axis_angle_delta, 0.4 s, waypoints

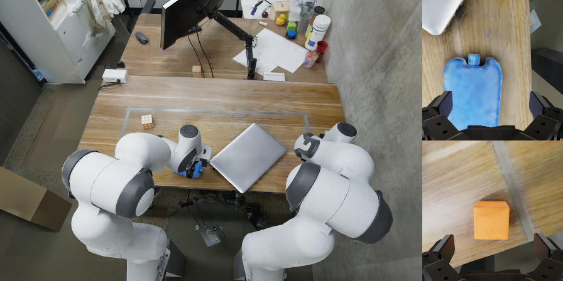R 380 -481 130, 0 0 -100, -35 -94 0, 85. L 373 83 85, -1 2 -100, -99 13 1, 85. Camera -118 -31 1207, 50 3 -87, 5 -100 0

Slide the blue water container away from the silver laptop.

right position: 0.0 0.1 0.0; rotation: 0.05 -0.21 -0.98 0.3
left position: 0.9 -4.1 1.4; rotation: -0.55 -0.23 -0.80 2.7
